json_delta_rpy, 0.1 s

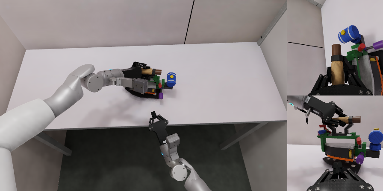R 476 -39 84, 90 36 23, 37 -93 1, 0. L 626 -15 184, 47 -75 -46, -64 7 -76, 25. Camera 147 -7 867, 47 1 -88, 0 -100 -1

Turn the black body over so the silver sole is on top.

{"left": {"position": {"x": 0.0, "y": 0.0, "z": 1.2}, "grip": 0.00}}
